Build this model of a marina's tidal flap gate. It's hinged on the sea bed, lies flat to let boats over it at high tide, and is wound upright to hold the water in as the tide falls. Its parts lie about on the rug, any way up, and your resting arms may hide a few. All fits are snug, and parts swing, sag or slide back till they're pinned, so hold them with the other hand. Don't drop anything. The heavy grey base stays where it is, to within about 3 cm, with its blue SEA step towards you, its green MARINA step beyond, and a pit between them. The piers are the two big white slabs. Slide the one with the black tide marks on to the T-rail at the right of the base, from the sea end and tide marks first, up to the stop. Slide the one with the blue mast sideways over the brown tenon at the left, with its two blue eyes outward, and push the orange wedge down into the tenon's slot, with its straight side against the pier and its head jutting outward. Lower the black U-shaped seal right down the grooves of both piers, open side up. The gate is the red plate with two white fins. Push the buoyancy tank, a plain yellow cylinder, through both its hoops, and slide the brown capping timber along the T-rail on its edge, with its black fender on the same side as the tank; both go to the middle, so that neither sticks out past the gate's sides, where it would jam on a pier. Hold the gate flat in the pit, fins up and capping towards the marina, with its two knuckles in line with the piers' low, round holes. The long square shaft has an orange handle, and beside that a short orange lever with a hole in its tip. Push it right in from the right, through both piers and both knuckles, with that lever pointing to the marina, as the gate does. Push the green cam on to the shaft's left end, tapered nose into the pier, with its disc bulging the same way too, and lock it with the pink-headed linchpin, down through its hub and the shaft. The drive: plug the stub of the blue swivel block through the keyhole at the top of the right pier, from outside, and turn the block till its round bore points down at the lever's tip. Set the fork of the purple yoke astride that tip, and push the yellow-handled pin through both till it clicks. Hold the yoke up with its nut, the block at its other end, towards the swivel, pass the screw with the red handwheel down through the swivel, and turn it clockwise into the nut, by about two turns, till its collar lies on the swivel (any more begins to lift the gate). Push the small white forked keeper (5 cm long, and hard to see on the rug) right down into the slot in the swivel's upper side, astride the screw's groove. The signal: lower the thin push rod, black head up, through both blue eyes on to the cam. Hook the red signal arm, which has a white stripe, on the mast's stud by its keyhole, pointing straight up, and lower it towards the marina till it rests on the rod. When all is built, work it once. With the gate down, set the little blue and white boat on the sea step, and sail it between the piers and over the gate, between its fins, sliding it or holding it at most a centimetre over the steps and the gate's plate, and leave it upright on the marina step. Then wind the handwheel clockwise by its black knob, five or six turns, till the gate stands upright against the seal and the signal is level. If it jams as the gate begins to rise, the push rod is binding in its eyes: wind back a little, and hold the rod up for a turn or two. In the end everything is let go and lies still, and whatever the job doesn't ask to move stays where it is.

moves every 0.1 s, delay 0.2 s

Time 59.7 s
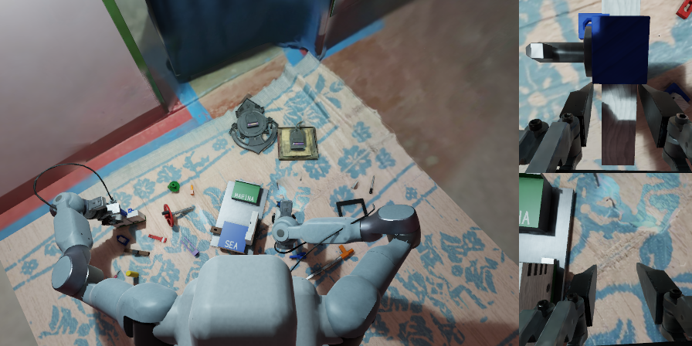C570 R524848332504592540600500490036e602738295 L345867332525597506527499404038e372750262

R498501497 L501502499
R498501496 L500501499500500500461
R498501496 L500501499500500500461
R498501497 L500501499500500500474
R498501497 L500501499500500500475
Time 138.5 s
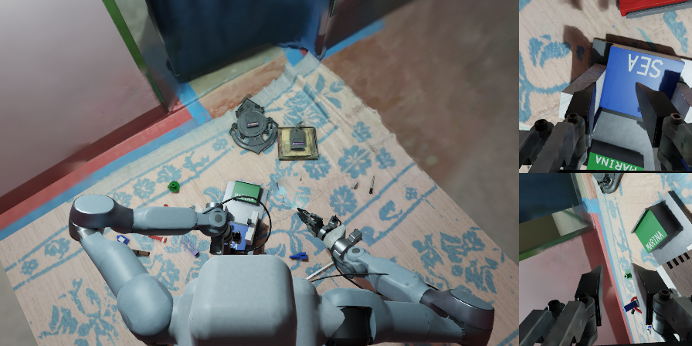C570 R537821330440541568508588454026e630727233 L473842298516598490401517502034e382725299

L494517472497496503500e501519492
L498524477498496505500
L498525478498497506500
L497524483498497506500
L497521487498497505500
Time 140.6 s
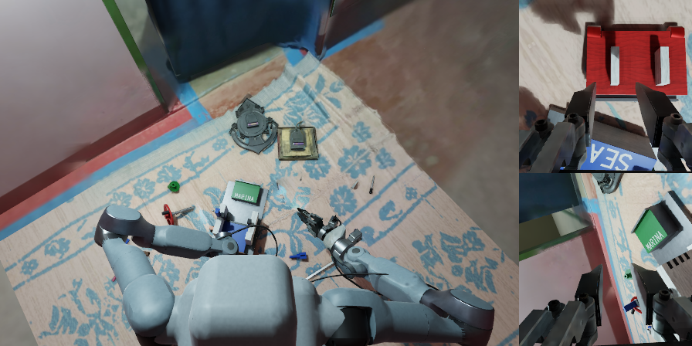C570 R537821330440541568508588454026e630727233 L470864276501599485401499488034e392745297

L499517497499500499491
L499519497
L497516496
L499512497
L500511498
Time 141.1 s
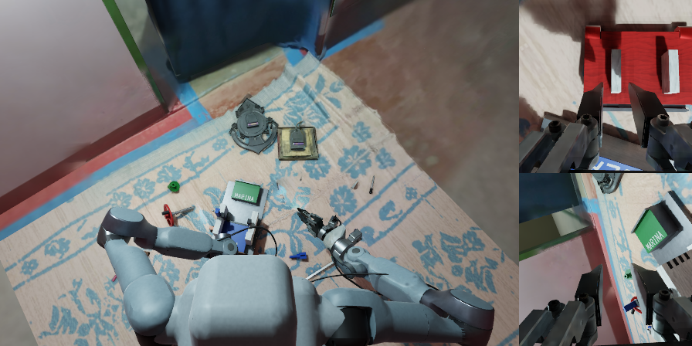C570 R537821330440541568508588454026e630727233 L469872275502599484401500488021e393747296

L501508498
L500507498
L500507499
L500508498
L500505499
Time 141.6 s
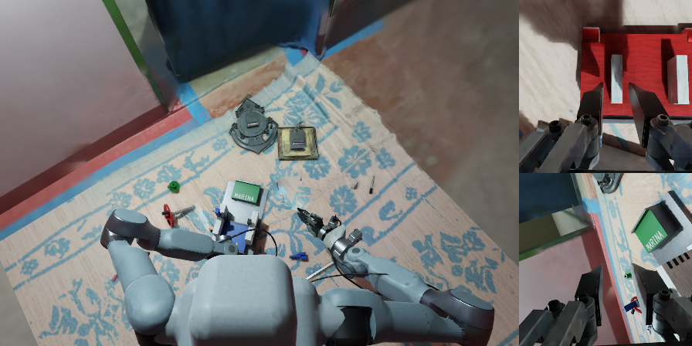C570 R537821330440541568508588454026e630727233 L469876275502599484401500488021e394750295

L500505498
L501506499
L501504498
hold
L500500500499500500478
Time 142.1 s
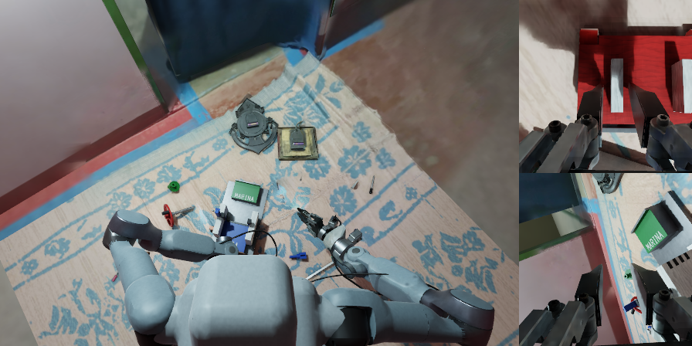C570 R537821330440541568508588454026e630727233 L470879274502599484401500488021e395751295

L500500500499500500478
L500500501500500500488
L501500501500500499492
L501500501500500499492
L501500501501500500492
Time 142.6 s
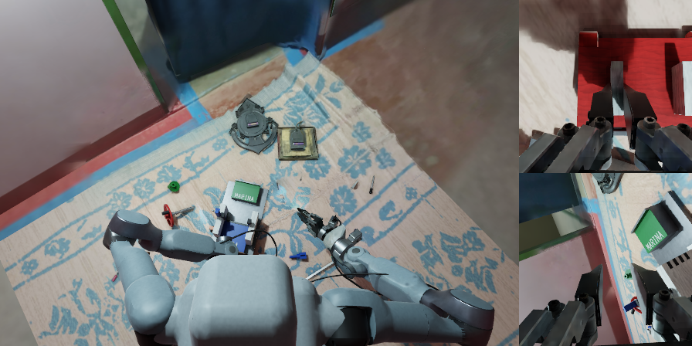C570 R537821330440541568508588454026e630727233 L469879274501599483401500488009e396751295

hold
hold
hold
hold
R498500498502499498507
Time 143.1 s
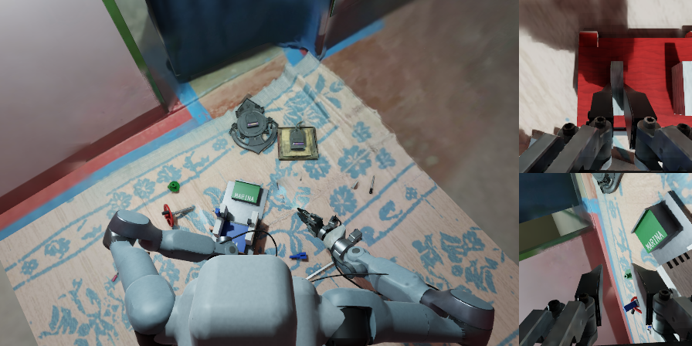C570 R537821330440541568508588454026e630727233 L469879274501599484401499488009e395751295

R497500496503497496507
R495501491505494493505
R494502489507491489500
R493502487508490488500
R492501488509489488500
R492502487508489487500 L501495501
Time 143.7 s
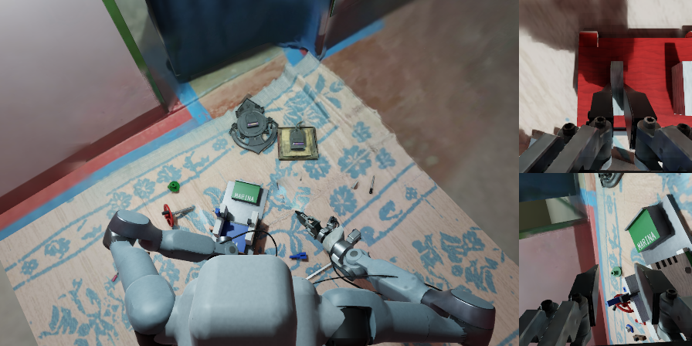C570 R535822326438543566527590466032e631726234 L469879274501599484401499488009e395751295

R493502488508490487500 L501490501
R492500487509489487500 L502477499498499499491
R492501487509489487500 L503468498496498498492
R493501489508491489500 L508463499493496496492
R493501490507492490500 L510462497491495495492
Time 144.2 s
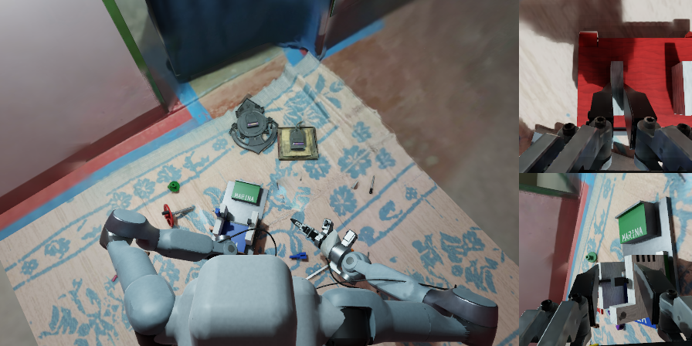C570 R531823319436548560554584490032e631724234 L469871274502598481401500486009e392747295

R494500491505493492500 L508468500493495496492
R494500491505493492500 L512469501492495496491
R494501491507491490500 L516467500490494495491
R494500492505493492500 L514474504493495495492e491496494
R494500492506493491500 L518484510491494496491e501504498
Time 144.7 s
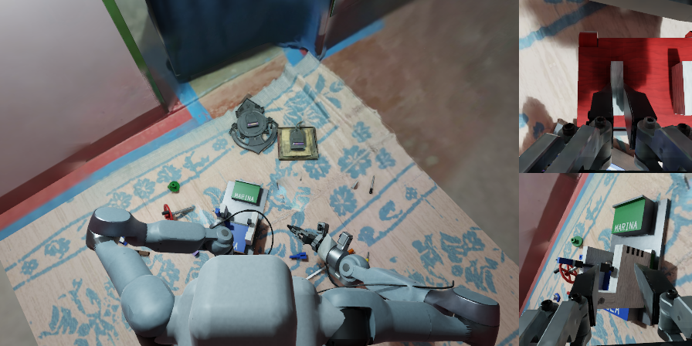C570 R528824314436552557568573510032e632722235 L474855272513593465403504475009e387741295

R492500489508490489500 L527488512486491497492
R492500488508491489500 L531495524488491498492
R493500489507492490500 L530500526489492498492
R494500490505493493500 L524502521491493498491
R495501491505493493500 L523501521493494498491
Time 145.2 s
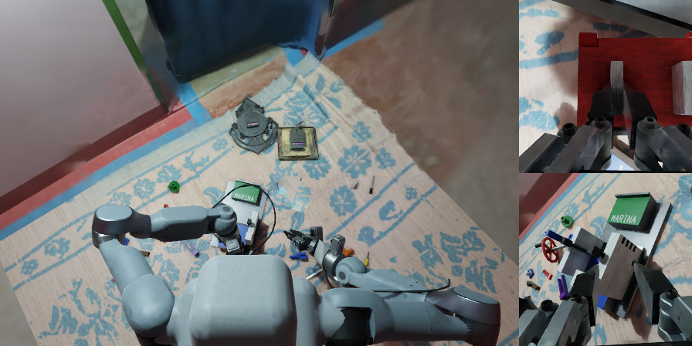C570 R525824309438556555578555531032e632722235 L489849279525582448408503461009e392744298

R495502491506493491500 L526498520492494497491
R494500491505493491500 L529496522492493496491
R492500491505493492500 L527496523492493497491
R493500491506493492500 L528494523492493497492
R493501490505493492500 L528493522493493497491e521512503
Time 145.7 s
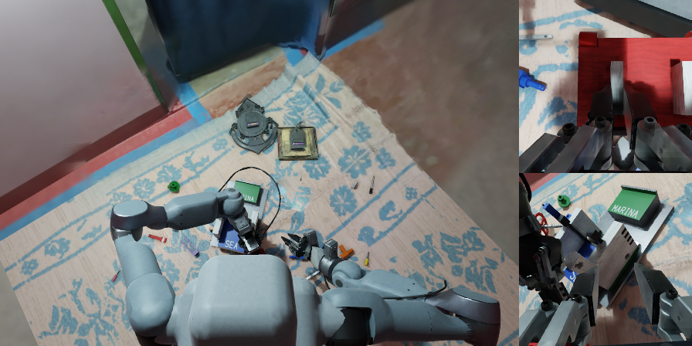C570 R523825305440560553580539545032e632722235 L501847288535572440412502452009e402749301

R493500490505492492500 L525492523492493498491e520510503
R493500490506492492500 L526489524491492498491
R493500491506493492500e498505495 L524489525493492498491
R493500491505494493500 L519490523495493498491
R495499494504496495500 L515491518495494499491
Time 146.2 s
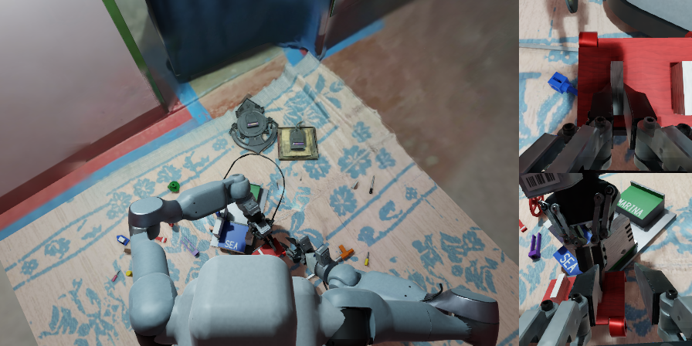C570 R520826300443564552577519561032e631723235 L515842300547560435420498440009e413753304

R496500496503496496500 L512491515496495499492
R496501494502497496500 L510493513497496499492e507494507
R497500495502498497500 L508494510497496500492e506493508
R497499496501498498500 L505496508
R498501497501498498500 L504496506499498500491
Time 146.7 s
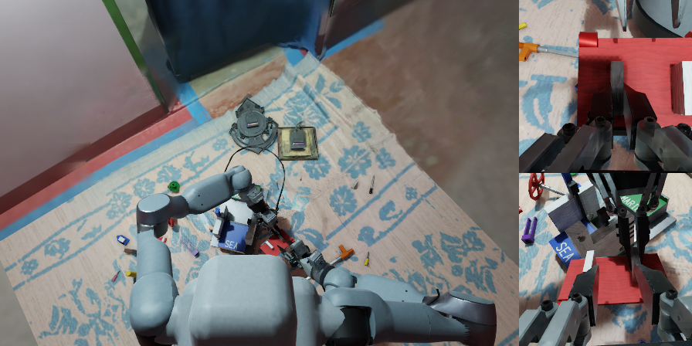C570 R519826298445565553575510566032e631724234 L521838305553555435425495434009e417753306

R498500498 L505495505
R498500497501499499500 L505495506499498499491
R498500497501498498500 L506495506
R497501496501498498500 L505496506498498499492e505493506
R498500498 L504496504e505492507
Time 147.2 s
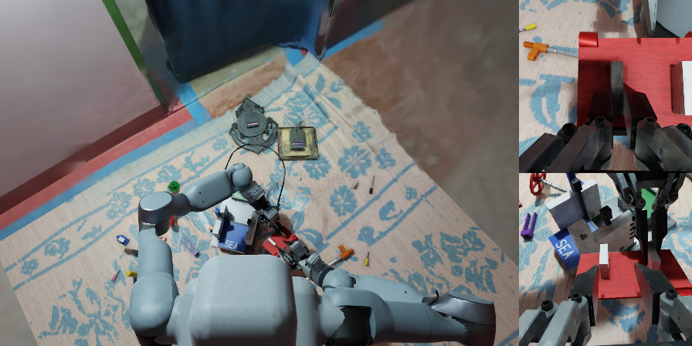C570 R519826297446566552573506568032e631725234 L522837308555554436427494432009e419751308

L500500504
hold
L502498500
L502498500
L502498500
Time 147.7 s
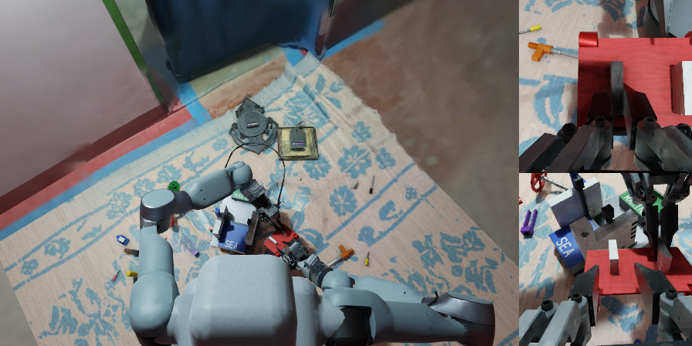C570 R518826297446566552572505569032e631726233 L523836309556553436428493431009e420750309

L501498500
L501498500
L501498500
L501498500
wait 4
R496505504499500500489
R493509507499500500489
R492511511500500500492
R494511511
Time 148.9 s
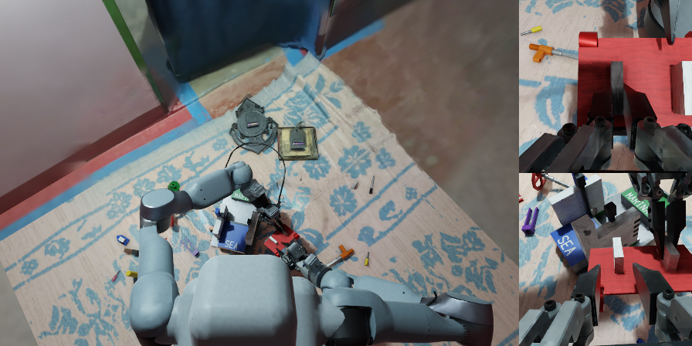C570 R516828298445566551572506569023e630729233 L523836309556553436428493431009e420750309

R494509511
R497505508
R498504507
R497504507
R496504507
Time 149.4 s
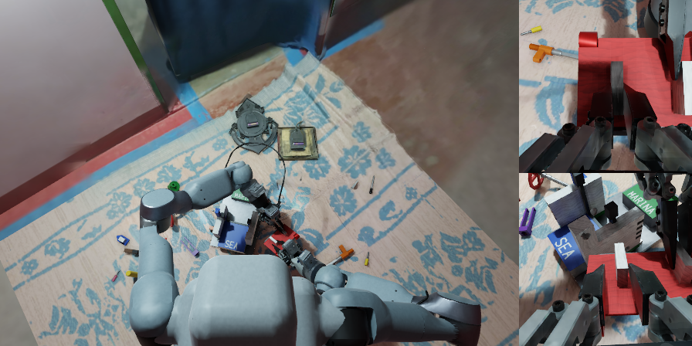C570 R514832300446567551572506569022e627735233 L523836309556553436428493431009e420750309

R497504507
R498504506
R498504506
R498503505
R500501503
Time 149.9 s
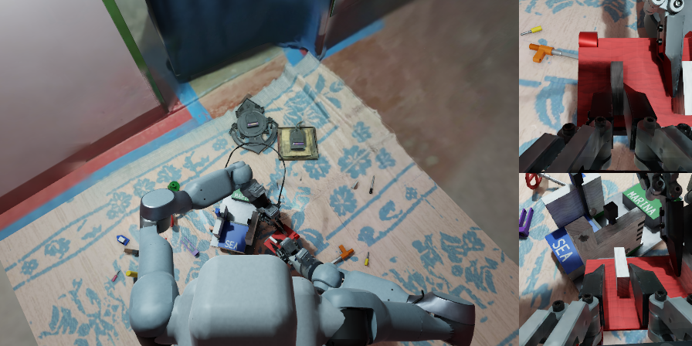C570 R512834302446566551572506569022e626738234 L523836309556553436428493431009e420750309

R501500502500500500478
R500500502500500500478
R500499502500500500488
R500499501500500501492
R500499501500500501492
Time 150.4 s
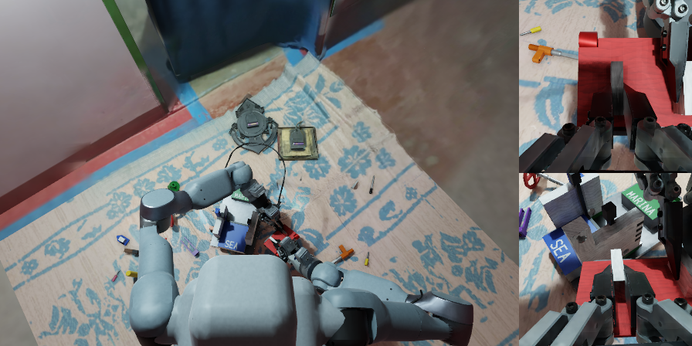C570 R512835303446567551572506569009e626739234 L523836309556553436427493432009e420750309

R500499501500500500492
hold
hold
hold
hold
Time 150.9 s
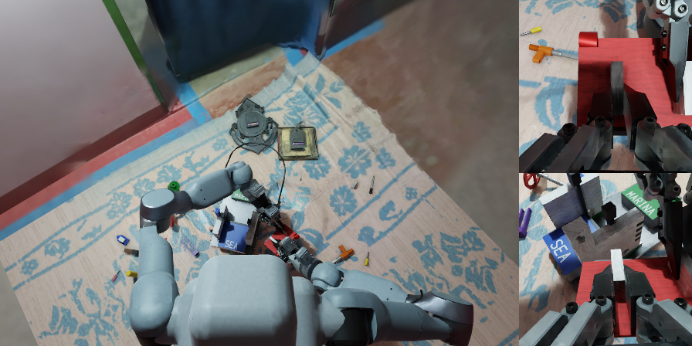C570 R512835303446567551572506569009e626739234 L523836309556553436428494431010e420750309

L500501500500500500514
L500501500500500500512
L500501500500500500509
hold
hold
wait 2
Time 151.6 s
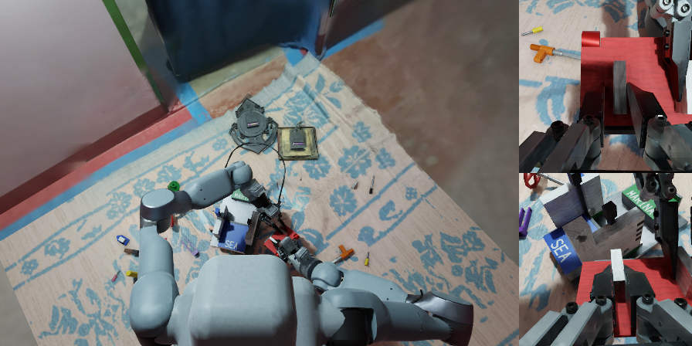C570 R512834303446567551572506569009e626739234 L524836309556553436428494431019e419749309

L497497502
L494494506
L488488514
L484484520
L478484521501499501530
L475485518501498502530e482480506
L470491507501497503521e473479501
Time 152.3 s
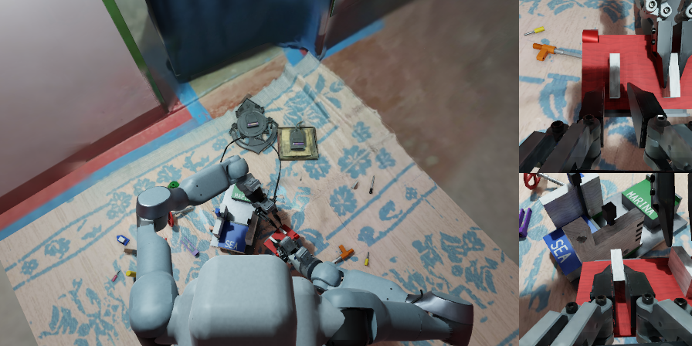C570 R512834303446567551572506569009e626739234 L517830316556553436428494431028e415746310

L465499498503497504506
L470502492502498503500
L473501489501498503500
L471502488502497503500
L465504488502496504500
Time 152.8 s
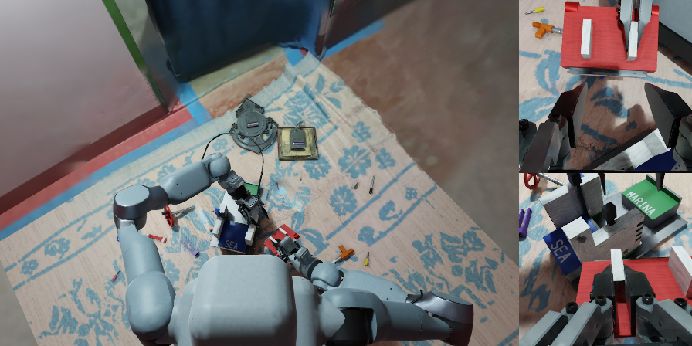C570 R512834303446567551572506569009e626739234 L502829316556558442433492427049e402739307

L480501490501498502500
L481501491501498502500
L474503490502497503500
L464505489502496505500
L480501491501498503500
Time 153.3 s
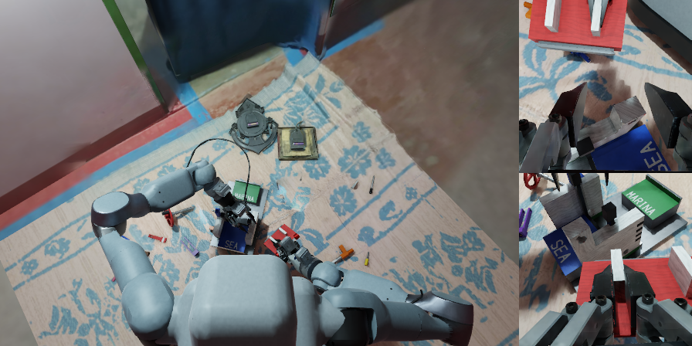C570 R512834303446567551572506569009e626739234 L487832312556564448438491422049e389734300

L481501491501497502500
L473503490502496503500
L464505488501496504500
L481501491
L481502492501497502500
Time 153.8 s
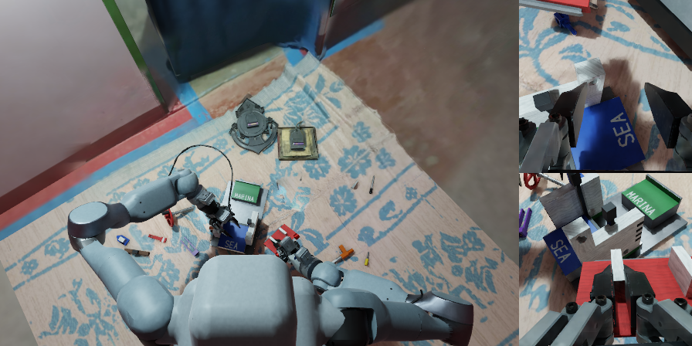C570 R512834303446567551572506569009e626739234 L472834308556569453444489418049e378730291

L473504490502496504500
L464505487502496505500
L481502491501498502500e487497482
L481502492501497502500e487497481
L474503490502496503500
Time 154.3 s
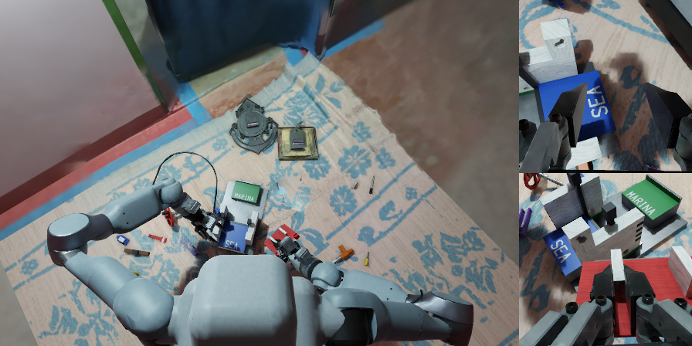C570 R512834303446567551572506569009e626739234 L459836304554573458450488414049e369725282

L465505488502495504500
L481502491501498502500
L481502491501498502500
L474503490502497503500
L465505488501495505500
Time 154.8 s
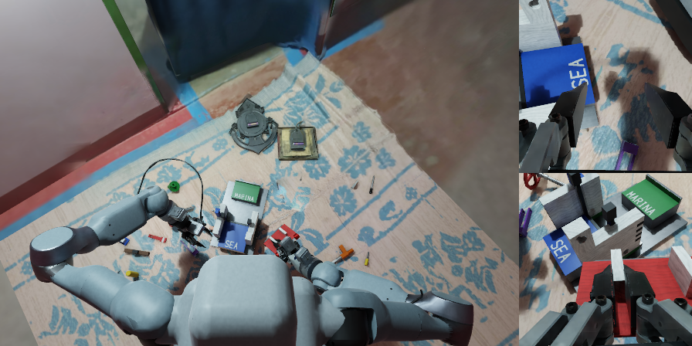C570 R512834303446567551572506569009e626739234 L447838301553577464455489411049e363722272

L481502491500497502500
L481502492501497502500
L473504490502496503500
L465506487502496504500
L481503491501498502500
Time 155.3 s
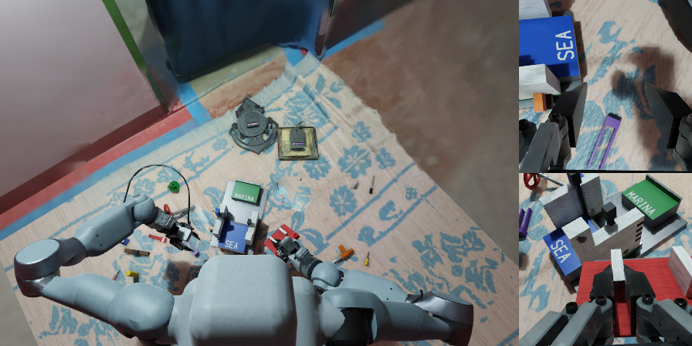C570 R512834303446567551572506569009e626739234 L432840296550582471463489408049e359717263

L481502492501497502500e495496483
L474504491502496503500e494494478
L465505488502495505500
L480502493501497503500
L481502493501497502500
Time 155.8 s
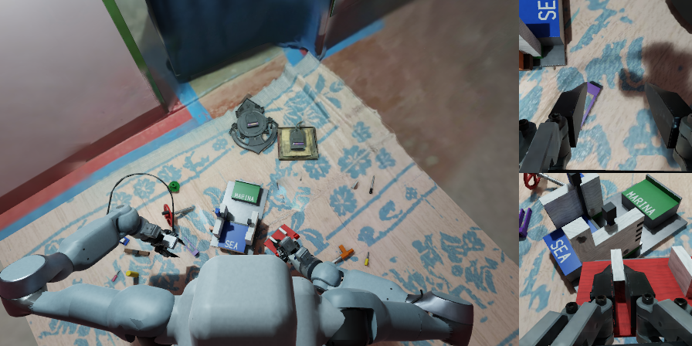C570 R512834303446567551572506569009e626739234 L417842291546586476470490405049e356713252

L474504491502497503500
L464506487501495504500
L478504492501497502500
L477504493501497503500
L472504492502496504500
